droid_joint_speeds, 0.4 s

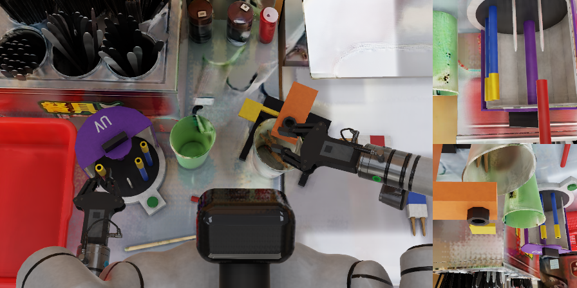R joints -8 98 -74 -126 -78 -77 -52, 261 -76 302, 37 87 -34, -92 39 0, 25. L joints 58 -89 145 112 -37 45 -155, 228 242 214, 99 -4 -15, 4 100 1, 11. Camera -62 38 1220, 33 0 -95, -1 -100 0

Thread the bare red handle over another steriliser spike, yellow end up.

[0.00, 0.00, 0.00, 0.00, 0.00, 0.00, 0.00, 0.60, -0.03, -0.23, -0.10, -0.05, -0.11, -0.18, 0.10, 1.00]
